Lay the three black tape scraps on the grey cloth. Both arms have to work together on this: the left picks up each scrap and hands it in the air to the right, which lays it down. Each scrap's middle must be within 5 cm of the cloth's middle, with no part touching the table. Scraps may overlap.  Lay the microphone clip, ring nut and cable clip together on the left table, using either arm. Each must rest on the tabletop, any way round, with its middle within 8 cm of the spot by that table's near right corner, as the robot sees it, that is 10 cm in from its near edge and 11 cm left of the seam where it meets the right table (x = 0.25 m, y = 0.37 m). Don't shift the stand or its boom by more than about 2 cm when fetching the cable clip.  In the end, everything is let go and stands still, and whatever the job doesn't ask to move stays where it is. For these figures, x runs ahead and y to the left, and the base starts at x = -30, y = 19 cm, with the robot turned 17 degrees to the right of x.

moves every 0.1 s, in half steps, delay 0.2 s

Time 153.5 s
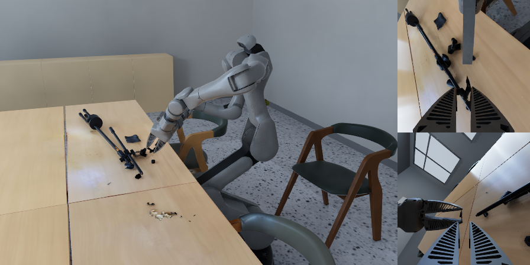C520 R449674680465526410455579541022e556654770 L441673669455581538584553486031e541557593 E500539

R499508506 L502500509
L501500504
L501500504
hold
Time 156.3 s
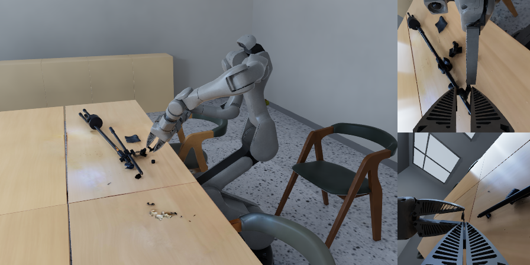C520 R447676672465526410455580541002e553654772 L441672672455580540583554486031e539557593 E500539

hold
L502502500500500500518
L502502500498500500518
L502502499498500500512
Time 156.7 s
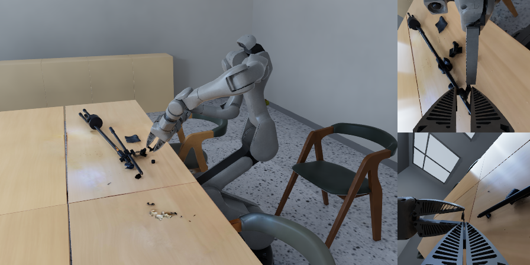C520 R447676672465526410455580540002e553654773 L441672672454580540583554486034e539557593 E500539

R502504500
R502504500
hold
hold
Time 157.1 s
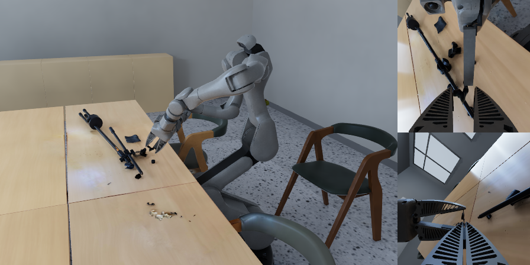C520 R447676672465526410455580540002e553654773 L442673672455580540583554485048e539557593 E500539

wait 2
R504500507 L500496492
R507498514 L499494485
R509494533 L501488469
R512494546501502496498 L501488451499500498500
R492498576503508486498 L502496420494498490500
R473502598505514477498e475500519 L505508399487498485500
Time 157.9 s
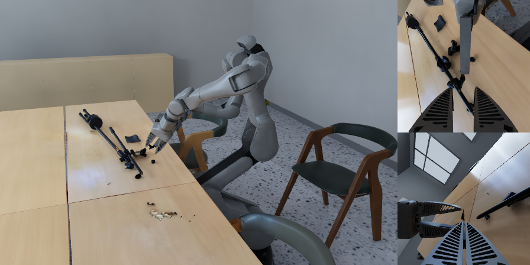C520 R447674677464526410455580541002e553654775 L442672668456581539583553485048e542557592 E500539

R454500610506518473498e451500509 L508520379482498481500
R441502622511520472498 L508526368478500478500
R437498621509522471498 L509530365477500476500
R432492622507522471498 L511530365477498474500
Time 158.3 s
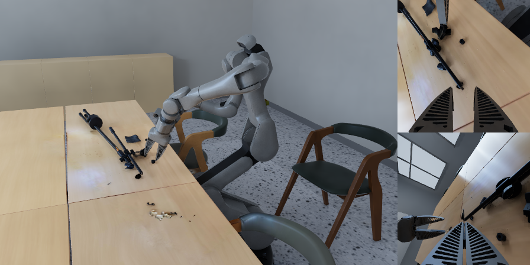C520 R441675696459534415471583547002e549654777 L444674650464588532589543483048e545555592 E500539

R427496635509524469498e450472626 L513530365477498474500
R418500649512526468498e455456656 L515534366477500474500e453514518
R426512649514526468498 L516536372477500474500e445522522
R430508642513524470498 L521544376478498472500
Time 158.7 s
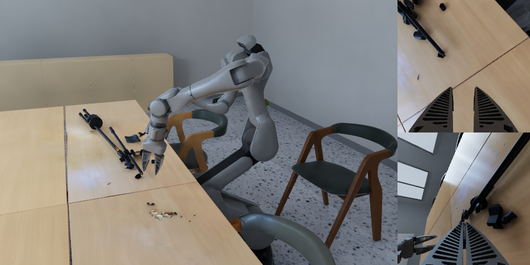C520 R427673723455548424500585553002e536650789 L447681618482597514595521478048e537553595 E500539

R430500633511524472498e445426602 L512546404482500479500
R428498631511522472498e444416600 L506546432489502485500
R437508629509520478498 L506552464494502492500
R443510618508516483498 L505554489
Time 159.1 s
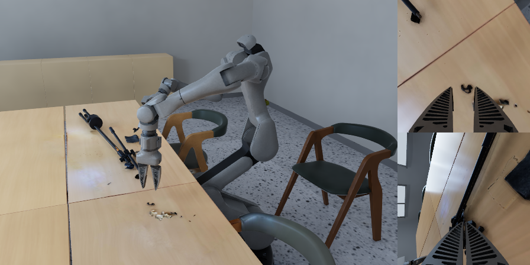C520 R414675749456563435528578556002e526639810 L450689595498600501597502478048e526558600 E500539

R462524592505510489498e461446534 L502544499
R470526577503504497498e470450532 L502530499
R480528567 L501516502
R485528556 L500506502
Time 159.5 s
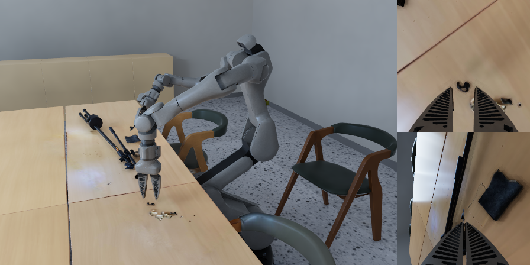C520 R405680770458570442542572555002e517628818 L451697592500600499597500478048e522563603 E500539

R491520531
R494510517e489480510
R499504504e497482514 Le490496508
R496498509 Le490496508
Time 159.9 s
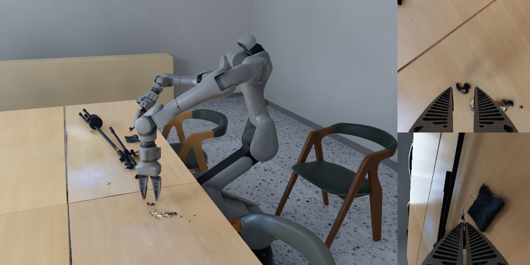C520 R402686780457570443543571556002e513624820 L451699592500600499597500477048e521563603 E500539

R496496501 L491494504
hold
L504504499
L504502501
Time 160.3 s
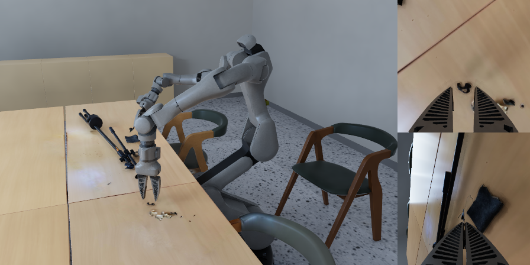C520 R402686781457570443542571556002e513622821 L450698592500600498597500477048e520563604 E500539

hold
hold
hold
hold
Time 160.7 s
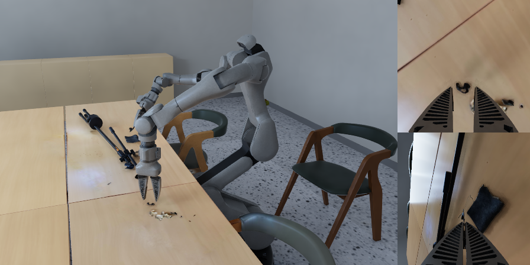C520 R402686781457570443542571556002e513622821 L451699592500600498597500477048e520563604 E500539

R500506500 L500510502500496498500
R500512500 L500518502500490498500
R500526498 L501522496500490500500
R500536498 L501522496
R501538496 L499518496
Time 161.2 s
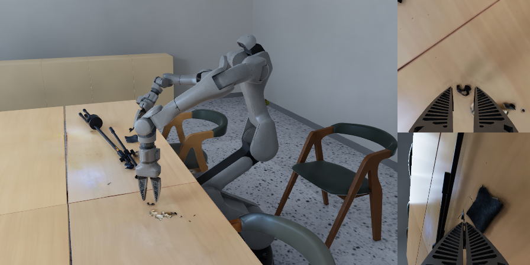C520 R401687781457570443543571556002e513623820 L451701593501600499598499480048e519564605 E500539

R499534496 L499514496
R501530496e494496499 L500508498
R501526496e497494503 L500506500
R496512507502502500520 L500504500
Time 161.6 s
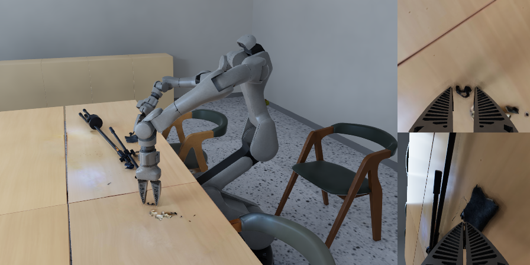C520 R401694781457570443543571556002e511624818 L451704592500600499598500482048e518566605 E500539

R494502507502502500520 L500506500
R500500502500500500516 L500504500500500500495
R500502502 L500502500500500500495
L498500500500500500495
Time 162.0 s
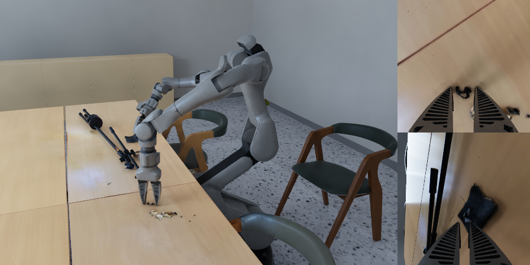C520 R401697781457570443543571556019e511624819 L451705592500600499598499482048e518566605 E500539

L498500500500500500495
L500500500500500500495
L500500500500500500495
L500500500500500500495
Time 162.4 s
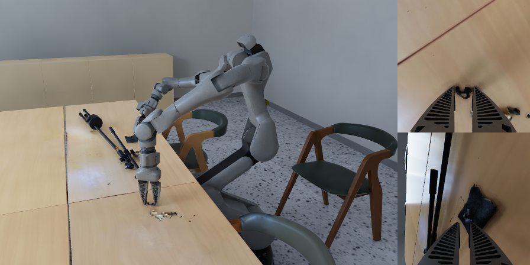C520 R401697781457570443543571556020e511624819 L451705592500600499598499482040e518566605 E500539

L500500500500500500495
L500500500500500500495
L500500500500500500495
L500500500500500500495
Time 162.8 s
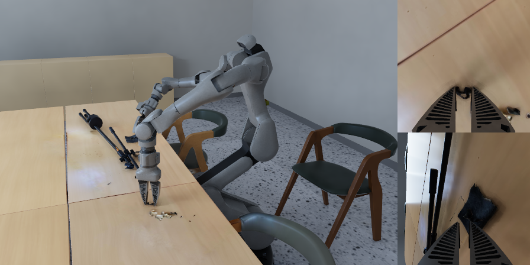C520 R401697781457570443542571556020e511624819 L451705592500600499598499482034e518566605 E500539

L500500500500500500507
hold
hold
hold
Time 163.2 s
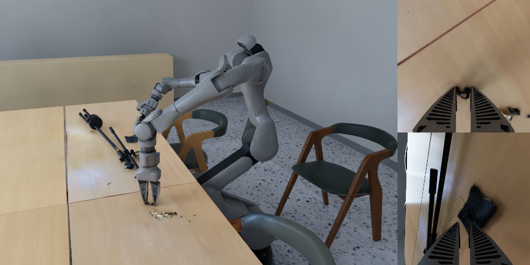C520 R401697781457570443542571556020e511624819 L451705592500600499598499482032e518566605 E500539

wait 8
R503492505 L500486498
R506486508 L500472498
R516468518 L500448502
R522458528 L499434506
R537456498499496506500 L490436541506500510500
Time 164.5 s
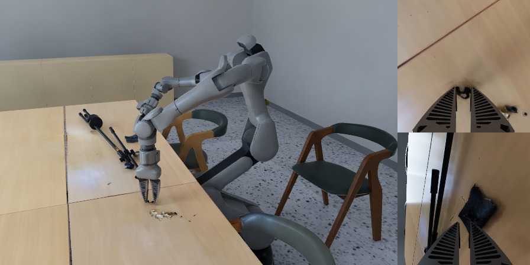C520 R402696781457570443542571556020e511623819 L451702592500600499598499481032e519565605 E500539

R549456464497490512500 L487446575512500517500
R569478409496482518500e594504538 L486456602516502520500
R578490368495478523500e596524519 L485462616517502523500
R586500354494476525500 L486466620517502523500
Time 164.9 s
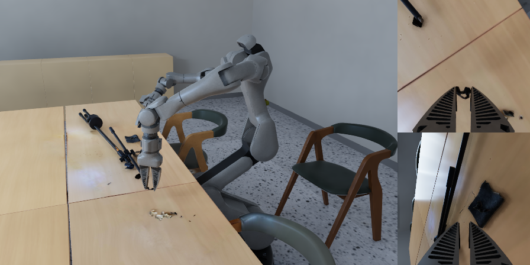C520 R406684780455567440536574556020e520621826 L450691602495600504598505481032e526557600 E500539

R583496347492476527500 L486468620517502523500
R575486347491478529500 L486468620519504523500e545516476
R571478348489478528500 L486468622519504523500e540522479
R568474350489478528500 L497480618518502521500
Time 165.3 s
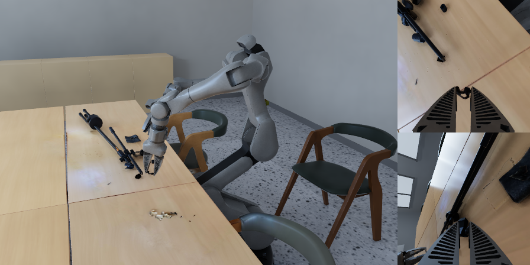C520 R422680748455554429507582557020e538629825 L446683630478596519595526480032e537555595 E500539

R569476348491478529500 L494478620518502521500
R566472349491478531500 L491476607516502520500
R564468349489478530500 L494480597514502518500
R554468357489480528500 L496484579511502513500
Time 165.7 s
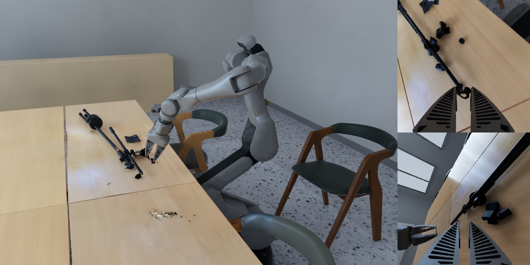C520 R436677717458540419480583552020e547638818 L443677655463587531588543483032e542558592 E500539

R542466366489482528500 L498488563510502511500
R515476393492488519500e489534444 L498494543507502506500
R491486416495494511500e479530442 L500498527
R480496438497498505500 L500498510
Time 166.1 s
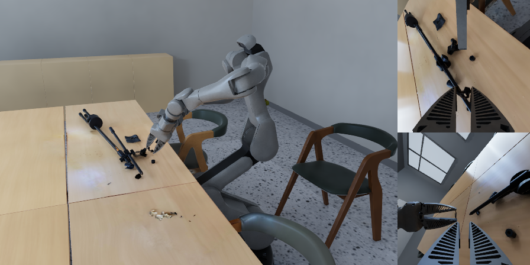C520 R449674688465529411458580542020e549644809 L441673670456581539583553485032e541560592 E500539

R476502453 Le502506499
R475504467
R476500472 L503508497
R479500475 L501506496
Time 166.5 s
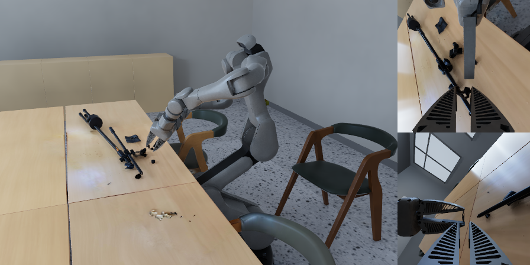C520 R447674676467526409455580540020e545648800 L441672673455580540583554486032e540560592 E500539

R479502477 L499502496
R482500481
R485500486
R489498493 L504500507
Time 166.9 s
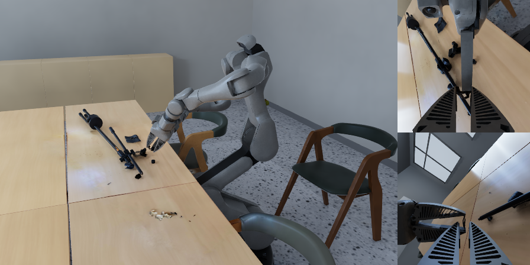C520 R445675670467526409455580540020e542650796 L441673672455580539583553486032e541561592 E500539

R492498500 L506500512
R491496502500502500484 L507498514
R492496500500502500484 L507498514
R493498503500502500495 L507498512
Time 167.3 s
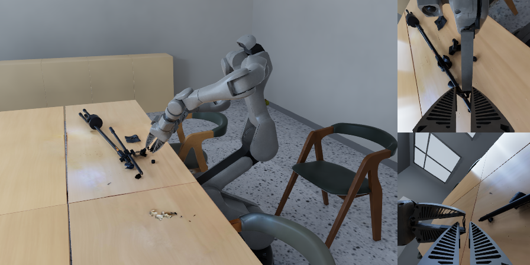C520 R444676669466526409455580540016e542650795 L440673670455581538583554486032e541561592 E500539

R496496501 L507498512
R496496501 L507498512
R496496501 L507500512
R496496501 L507500512
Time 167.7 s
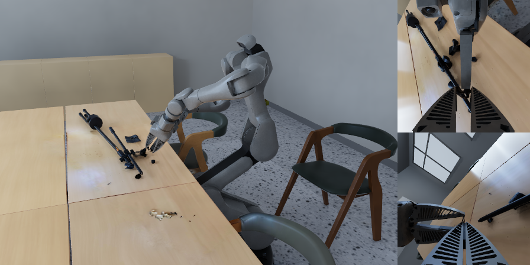C520 R443676669466526410455580540001e541650795 L440673670455580538583554486032e541561592 E500539

R496496501 L507498512
R496496501 L507498512
R496496501 L507498512
R496496501 L507500512
R496496501 L507500512
R496496501 L507498512
R496496501 L507498512
R496496501 L507498512502502500518
R496496501 L507500512502502500518
R498496501 L504500507502502500511
R498496501
hold
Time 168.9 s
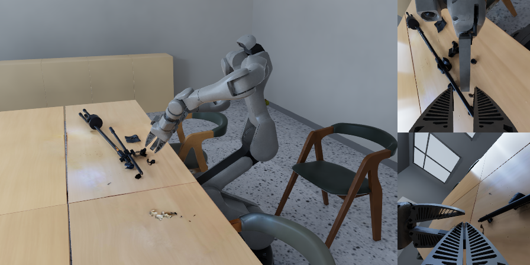C520 R443676669466526410455580540001e541650795 L441672672455580540583554485047e541561592 E500539

hold
hold
hold
hold
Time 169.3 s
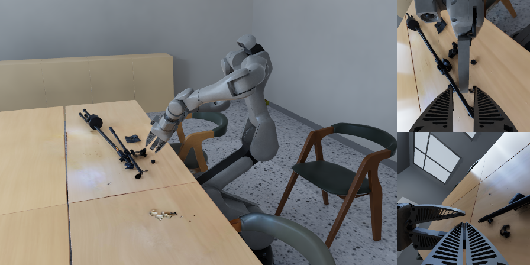C520 R443676669466526410455580540001e541650795 L441672672455580540583554485048e541561592 E500539

R503498507 L500496492
R505496515 L502494484
R508496537502502499500 L507490463500496498500
R510494554503504497500 L509486445499492496500
R491506584505510487500 L523496411499474487495
R472514609507514477500 L535506387498460481495
